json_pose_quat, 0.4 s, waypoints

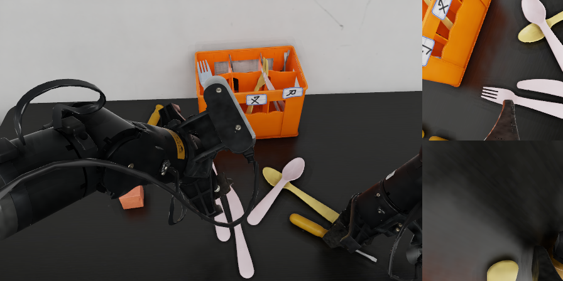R 287 -140 19, 3 44 -90, -75 61 27, 24. L 324 47 163, 49 -39 -78, -86 -36 -36, 56. Camera 22 38 557, 66 2 -75, -1 -100 -4
{"right": {"position": [0.287, -0.140, 0.019], "rotation": [0.108, -0.396, 0.890, 0.199], "gripper": 0.024}, "left": {"position": [0.324, 0.047, 0.163], "rotation": [0.011, 0.755, -0.567, 0.330], "gripper": 0.056}}

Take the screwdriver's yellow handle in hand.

{"right": {"position": [0.272, -0.139, 0.006], "rotation": [0.085, -0.405, 0.887, 0.205], "gripper": 0.000}, "left": {"rotation": [0.011, 0.755, -0.566, 0.330]}}
